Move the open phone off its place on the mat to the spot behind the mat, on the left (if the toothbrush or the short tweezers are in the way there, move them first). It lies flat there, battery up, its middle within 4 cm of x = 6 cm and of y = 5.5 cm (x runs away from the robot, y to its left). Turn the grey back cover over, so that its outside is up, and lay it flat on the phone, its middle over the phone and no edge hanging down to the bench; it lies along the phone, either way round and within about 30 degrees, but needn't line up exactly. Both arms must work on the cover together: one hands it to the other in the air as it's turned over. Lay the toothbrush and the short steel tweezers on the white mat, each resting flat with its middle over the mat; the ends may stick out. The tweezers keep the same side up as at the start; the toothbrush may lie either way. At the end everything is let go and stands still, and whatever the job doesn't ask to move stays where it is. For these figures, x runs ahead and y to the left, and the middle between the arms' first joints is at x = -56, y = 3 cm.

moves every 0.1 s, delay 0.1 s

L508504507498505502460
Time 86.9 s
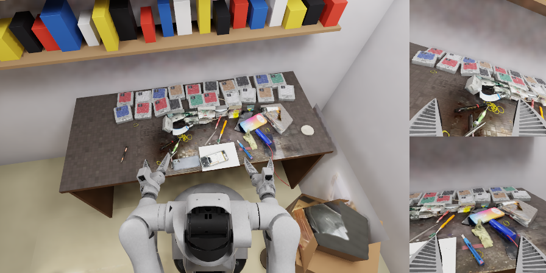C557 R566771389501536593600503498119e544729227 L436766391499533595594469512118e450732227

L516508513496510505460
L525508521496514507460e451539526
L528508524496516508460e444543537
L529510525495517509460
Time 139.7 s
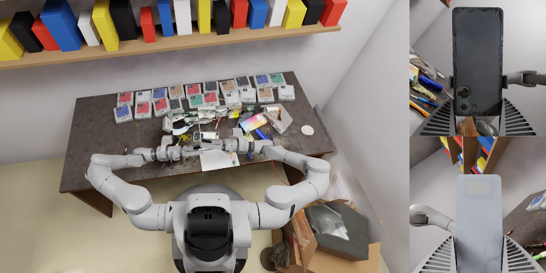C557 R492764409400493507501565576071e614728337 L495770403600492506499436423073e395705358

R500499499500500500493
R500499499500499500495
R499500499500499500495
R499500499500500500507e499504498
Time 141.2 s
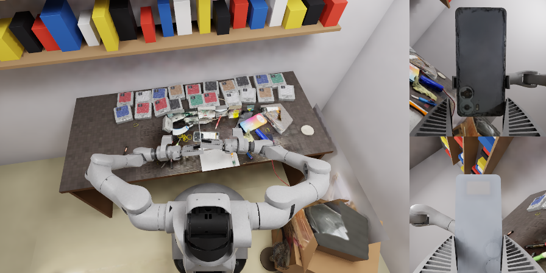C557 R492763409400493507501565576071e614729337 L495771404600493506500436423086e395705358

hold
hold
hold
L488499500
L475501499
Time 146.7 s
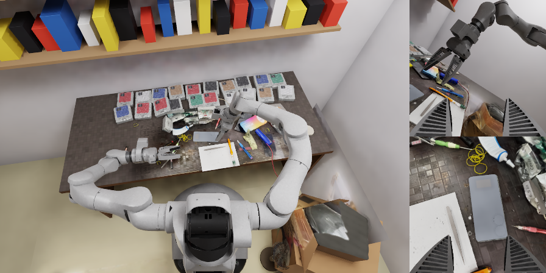C557 R519794441470595507519499598083e590697371 L464771400599503511511445417086e380703338

R511496495500503502500
R509493495500503502500
R511493495500503502500
R509492498501503502500
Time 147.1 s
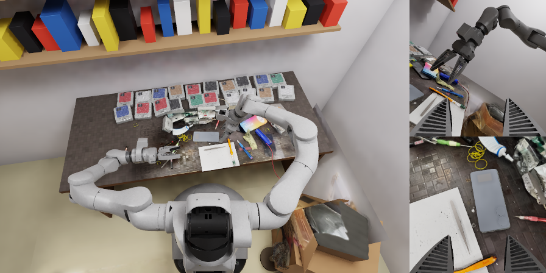C557 R522793438468594507522500598083e596697367 L464771400599503511511445417086e380703338

R507493498501503501500
R506494499
R505494499500502501500
R505494499
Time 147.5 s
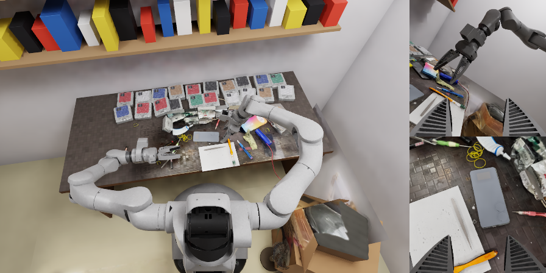C557 R525791437467594508525500597083e600697365 L464771400599503511511445417086e380703338

R505494499501502501500
R504495500
R503496501
R501497502
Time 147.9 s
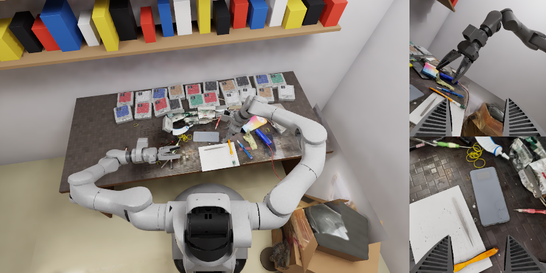C557 R526790436466594509526500597083e602697363 L464771400599503511511445417086e380703338

R500497502
R500497502
R501498501
hold
hold
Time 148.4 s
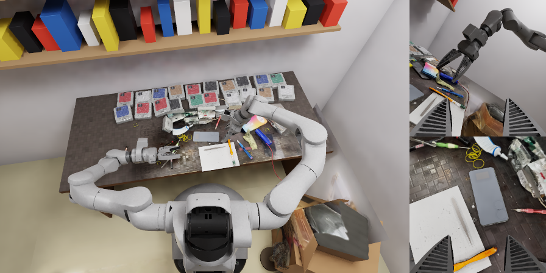C557 R526790437466594510526500596083e602696363 L464771400599503511511445417086e380703338

hold
hold
hold
hold
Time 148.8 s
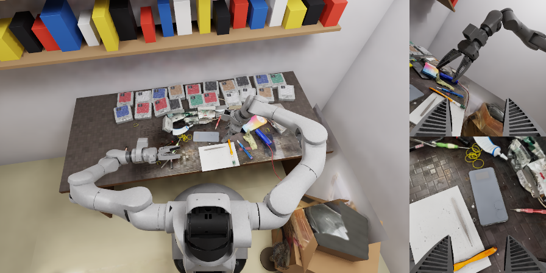C557 R526790437466594510526499596083e602696363 L464771400599503511511445417086e380703338

hold
hold
hold
hold
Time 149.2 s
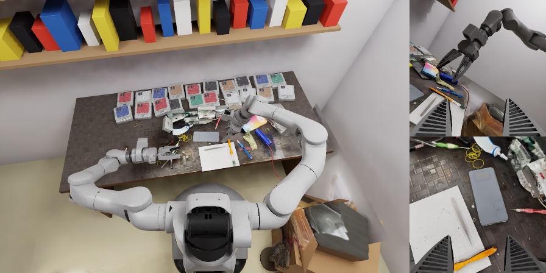C557 R526790437466594510526499596083e602696363 L464771400599503511511445417086e380703338

hold
hold
hold
hold
